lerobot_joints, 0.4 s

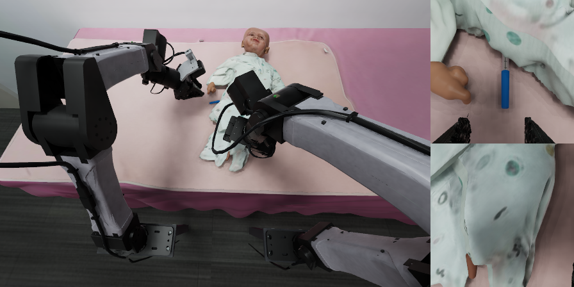R joints 33 88 62 -50 5 50, 273 -70 100, 24 5 -97, -30 -94 -13, 86. L joints -3 126 95 -39 44 60, 475 84 85, 20 -71 -67, -96 -29 2, 35. Camera 56 6 561, 41 3 -91, 4 -100 -1
{"right_j1.pos": 33.1, "right_j2.pos": 88.3, "right_j3.pos": 62.2, "right_j4.pos": -50.0, "right_j5.pos": 4.8, "right_j6.pos": 50.4, "right_grip.pos": 92, "left_j1.pos": -3.2, "left_j2.pos": 125.7, "left_j3.pos": 95.1, "left_j4.pos": -38.5, "left_j5.pos": 43.9, "left_j6.pos": 60.5, "left_grip.pos": 37}

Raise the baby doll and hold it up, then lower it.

{"right_j1.pos": 34.1, "right_j2.pos": 92.3, "right_j3.pos": 52.0, "right_j4.pos": -35.6, "right_j5.pos": 4.9, "right_j6.pos": 51.0, "right_grip.pos": 91, "left_j1.pos": -3.2, "left_j2.pos": 125.7, "left_j3.pos": 95.1, "left_j4.pos": -38.5, "left_j5.pos": 43.9, "left_j6.pos": 60.5, "left_grip.pos": 37}
